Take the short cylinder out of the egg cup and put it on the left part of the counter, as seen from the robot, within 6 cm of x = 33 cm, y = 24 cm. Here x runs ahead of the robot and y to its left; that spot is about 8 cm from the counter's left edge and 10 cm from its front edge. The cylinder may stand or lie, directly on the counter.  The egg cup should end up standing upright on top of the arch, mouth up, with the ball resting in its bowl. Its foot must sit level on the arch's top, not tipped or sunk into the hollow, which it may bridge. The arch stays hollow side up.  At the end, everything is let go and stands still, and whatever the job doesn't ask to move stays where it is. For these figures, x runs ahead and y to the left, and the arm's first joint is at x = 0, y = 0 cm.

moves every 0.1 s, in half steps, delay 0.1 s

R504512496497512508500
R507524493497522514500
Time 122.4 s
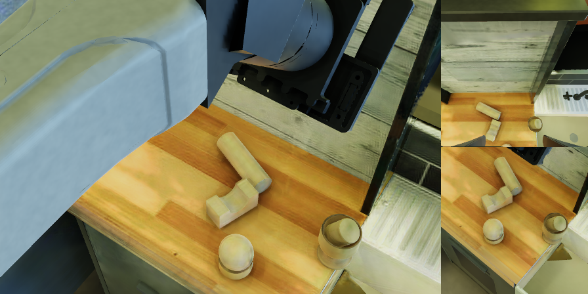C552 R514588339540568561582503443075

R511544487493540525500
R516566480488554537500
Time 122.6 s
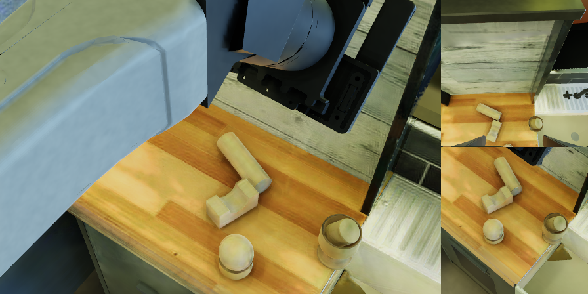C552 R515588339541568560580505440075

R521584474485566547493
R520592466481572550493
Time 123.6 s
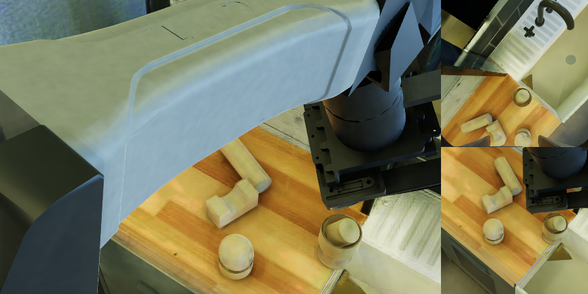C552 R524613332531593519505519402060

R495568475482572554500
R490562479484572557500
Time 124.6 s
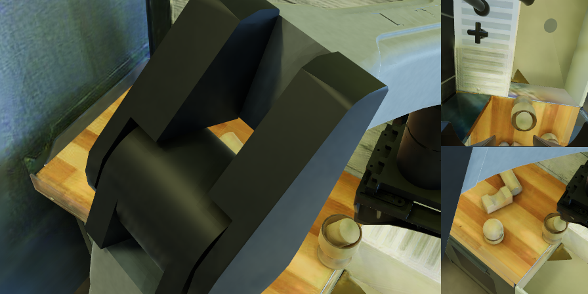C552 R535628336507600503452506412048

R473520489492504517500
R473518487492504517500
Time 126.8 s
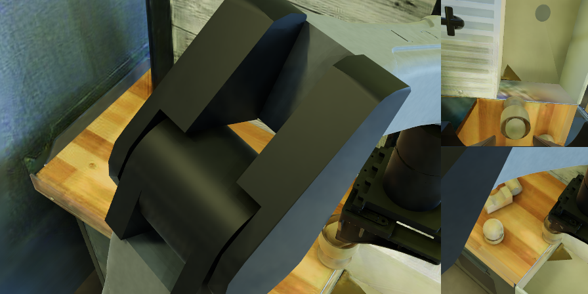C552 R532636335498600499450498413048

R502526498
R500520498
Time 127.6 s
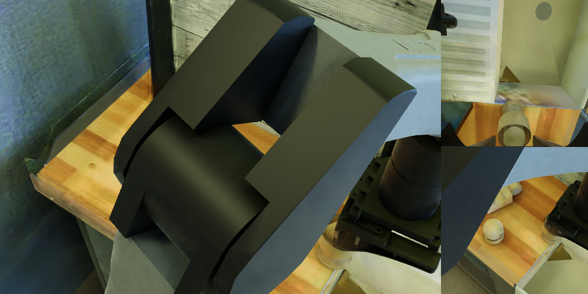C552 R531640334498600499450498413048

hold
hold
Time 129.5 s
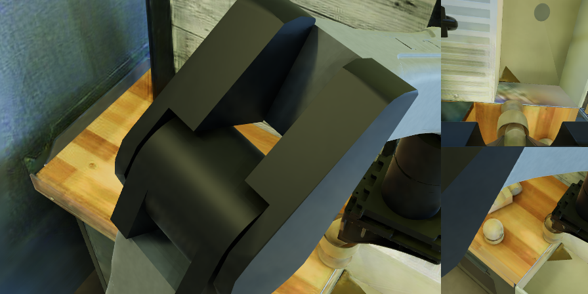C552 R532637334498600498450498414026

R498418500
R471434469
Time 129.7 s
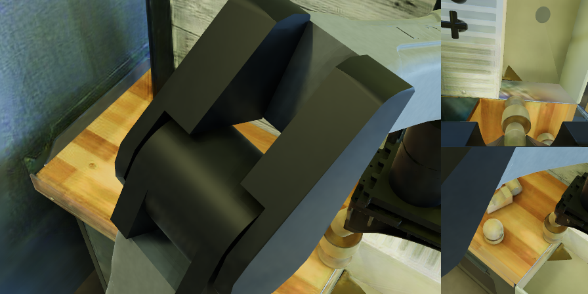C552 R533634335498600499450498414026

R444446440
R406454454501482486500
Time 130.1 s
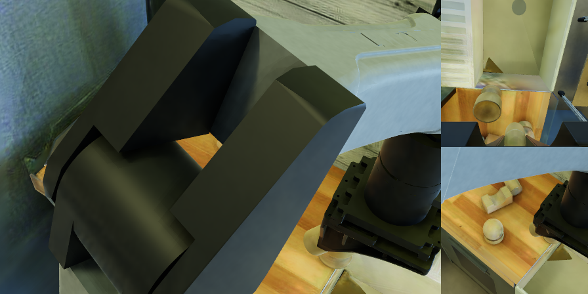C552 R521629326495600496452494413026

R398476590509450457500
R413480603511458455500
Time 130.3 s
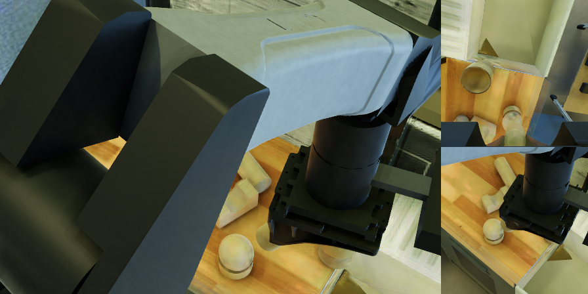C552 R508628329501600495467495406026

R420482604511466455500
R421480602511470455500
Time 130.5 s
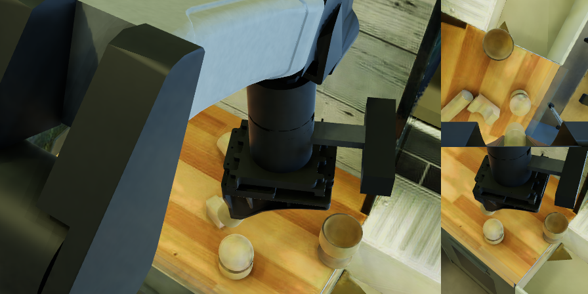C552 R499628337509599496482498402026

R418478604513470457500
R420478612515470457500
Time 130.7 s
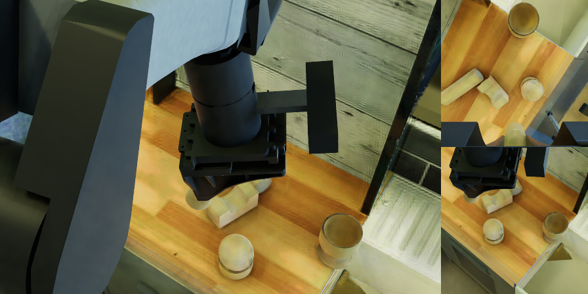C552 R489629343518598497495498400026

R419480620514470459500
R421506614514468459500
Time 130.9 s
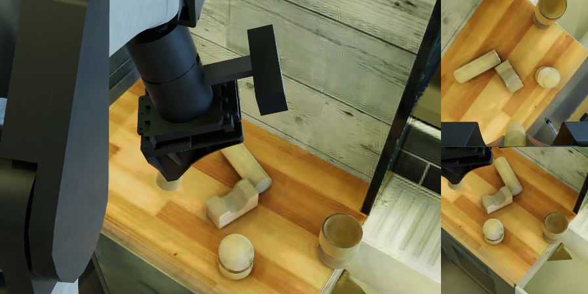C552 R481629350526597500507499400026

R422528606514464459500
R443552580512468461500
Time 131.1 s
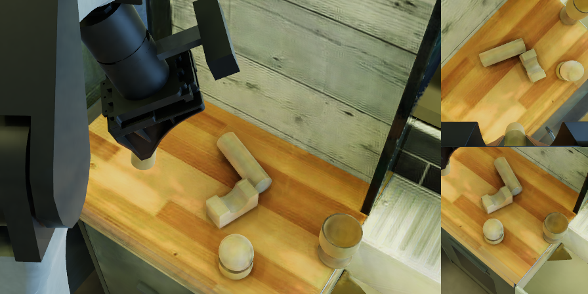C552 R472631357533594504519498402026

R460564570516472465500
R488556559519482476500
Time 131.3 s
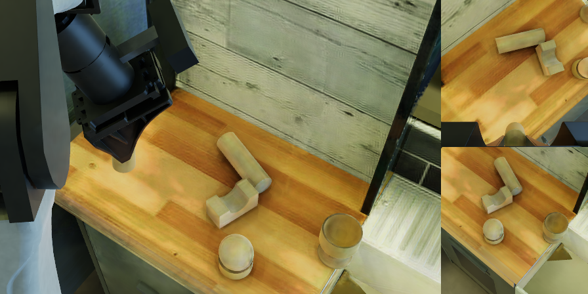C552 R466637360539592506529494404026

R503554547518490484500
R509546533515496488500
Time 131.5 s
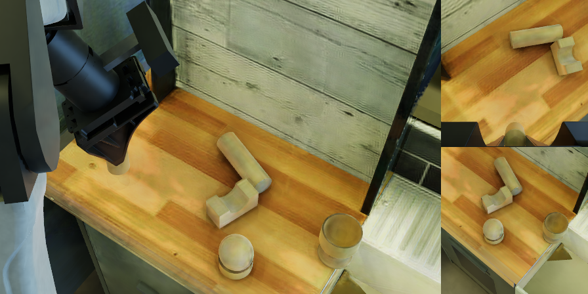C552 R464643363543590510533495406026

R507538529513498491500
R505518527513498493500
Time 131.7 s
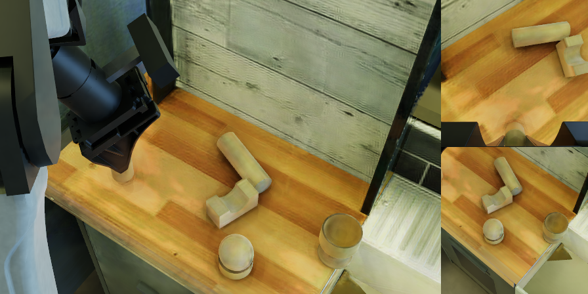C552 R464647364544589511534495406026

R505504527513500493500
R505500525513500493500
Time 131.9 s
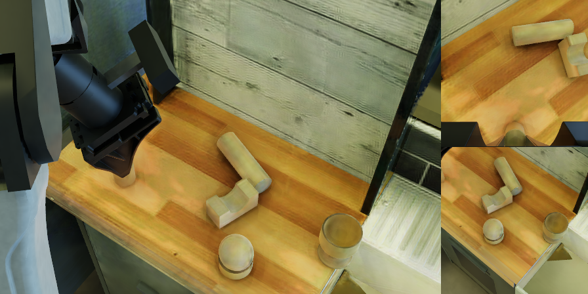C552 R465649364545589511534495406026

R505500527513500493500
R505500527513500493500
R505500527513500493500
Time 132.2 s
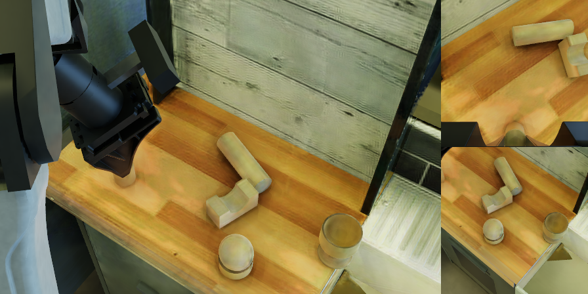C552 R465649364545589512534495406026

R504500521511500495500
R501500510
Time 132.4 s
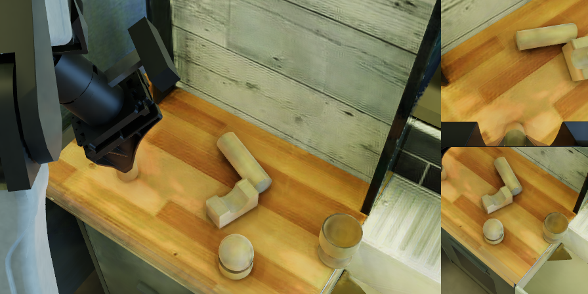C552 R465649366546587515534498406026

hold
hold
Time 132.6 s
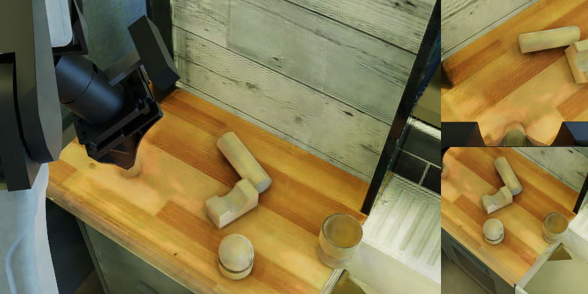C552 R466649367547587516534500406026

R498500496
R497500494
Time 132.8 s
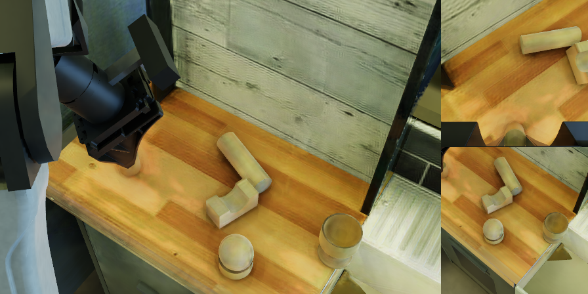C552 R466649368547586517534500406026

R497498494
R497500494
R499500494
R499500494
R499500494
R499500494
R499500494498500502532
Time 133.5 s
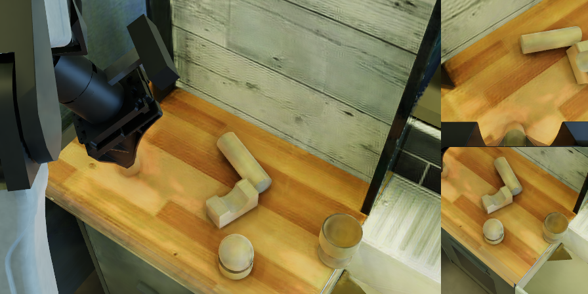C552 R466649368547586517534500406026

R499500494498500502532
R498498496498500502522
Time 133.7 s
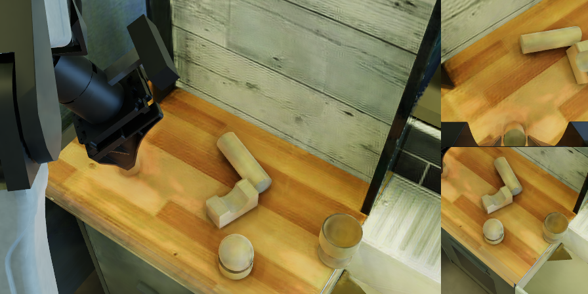C552 R466649367547586517534500406045

hold
hold
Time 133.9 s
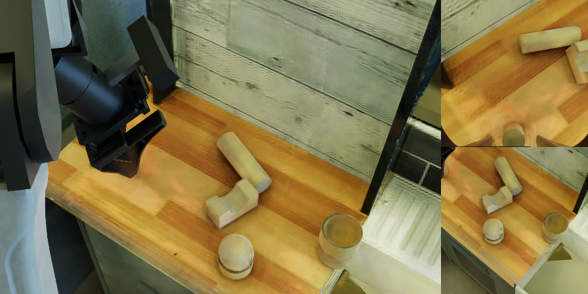C552 R466649367548586517534500406057

hold
hold
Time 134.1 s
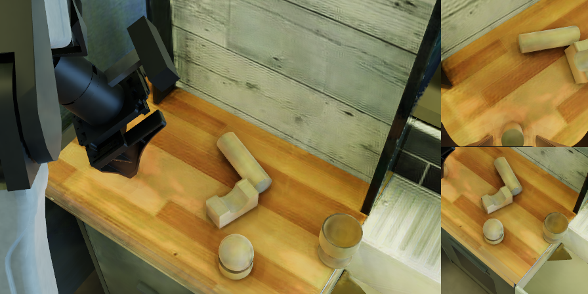C552 R466649367548586516534499406056

hold
R499478506
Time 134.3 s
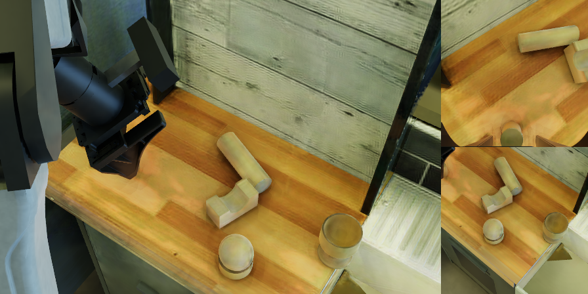C552 R466649366547587516534499406056

R499460510
R499434510
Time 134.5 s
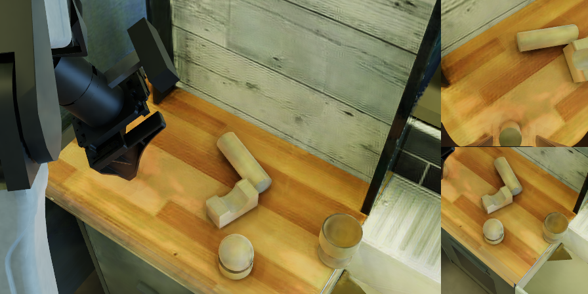C552 R466649366547587514534497406056

R500410516506500501500
R525402491508498499500
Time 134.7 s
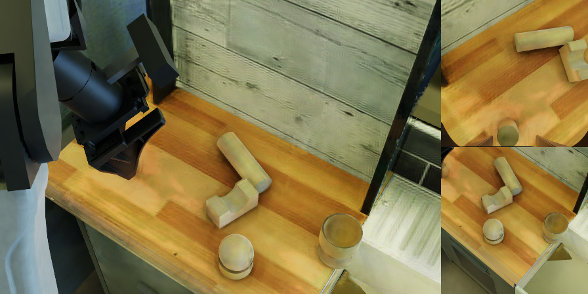C552 R465647365547587513534495406056

R552400461510496497500
R584418427511494495500
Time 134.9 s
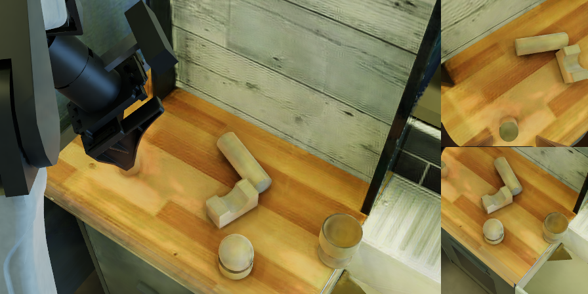C552 R466641365547587514535497406056

R611448403507492493500
R621476402507490491506
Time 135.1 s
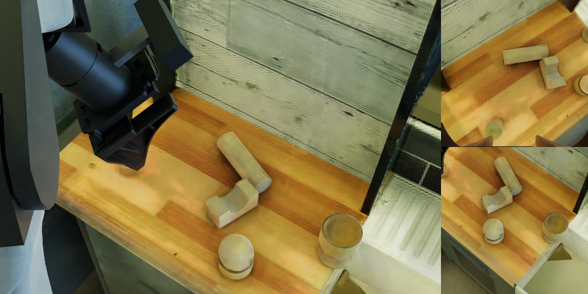C552 R472635357548587515535497406056

R617486420511486491506
R609486437517484492506
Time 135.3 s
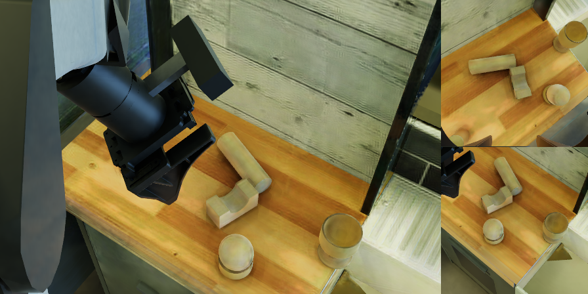C552 R482635345549587512534493406060

R606486447521482490500
R586492469521482490500
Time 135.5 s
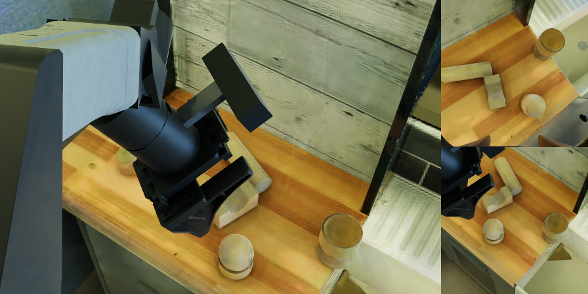C552 R491635336549586512535493407063

R568500485519482490500
R543496513517484492500
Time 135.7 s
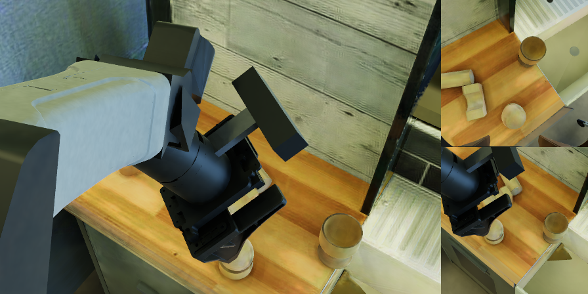C552 R497636330550586514536494407063

R525490525517488492500
R517482530517492492500
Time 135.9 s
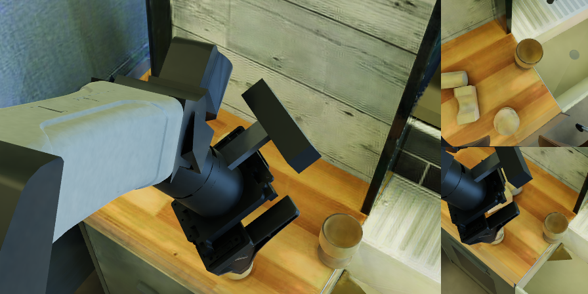C552 R499638329549586516540494408063

R515482528517496494500
R514482522515496494500
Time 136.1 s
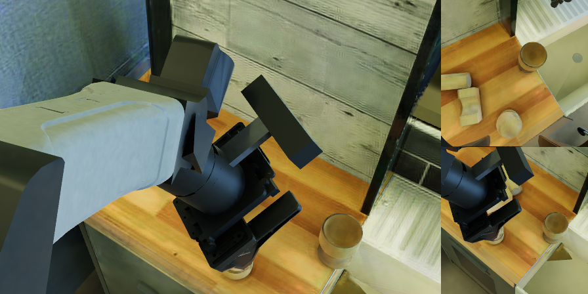C552 R500637330549585518541495409063

R512484517513498493500
R510486515511500495500
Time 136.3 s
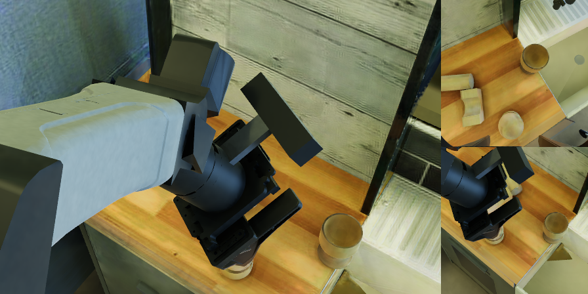C552 R500637331550584520542497409063

R509490509506500497500
R506496505
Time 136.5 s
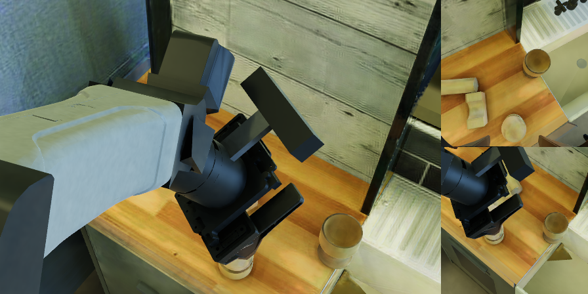C552 R501636332551583523543499410063

hold
hold
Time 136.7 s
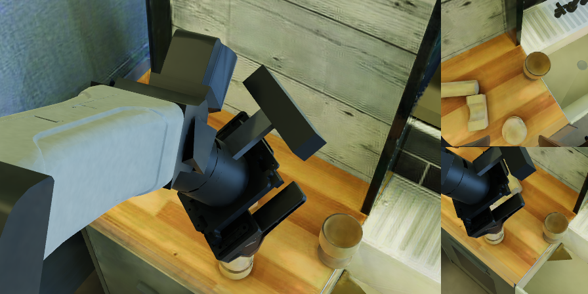C552 R501635332551583524543500410063

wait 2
R500522498
R500540498
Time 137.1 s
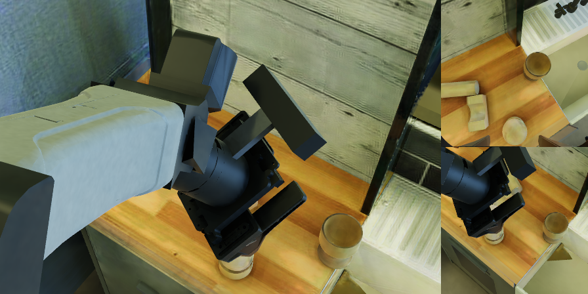C552 R501635333551583524543500410063

R500550498
R500552500
